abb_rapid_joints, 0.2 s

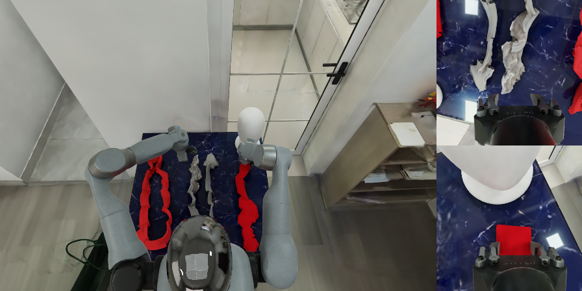R joints 38 85 -139 69 -165 -16 21, 622 -238 29, 25 -11 -96, -39 -92 0, 56. L joints 138 68 -76 -78 3 -21 42, 620 95 164, 26 -10 -96, -15 98 -14, 65. Camera -85 -33 1344, 55 -3 -84, -5 -100 0
T_ROB_R: MoveAbsJ [37.6,85.5,-139.3,68.8,-164.7,-15.5,21.4], vmax, fine, tool0;
T_ROB_R: g_MoveTo 55.9;
T_ROB_L: MoveAbsJ [138.2,67.5,-75.6,-78.3,3.3,-21.3,42.2], vmax, fine, tool0;
T_ROB_L: g_MoveTo 64.9;

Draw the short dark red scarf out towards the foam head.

T_ROB_R: MoveAbsJ [37.0,88.2,-142.1,67.4,-162.6,-16.8,19.2], vmax, fine, tool0;
T_ROB_R: g_MoveTo 15.0;
T_ROB_L: g_MoveTo 65.0;
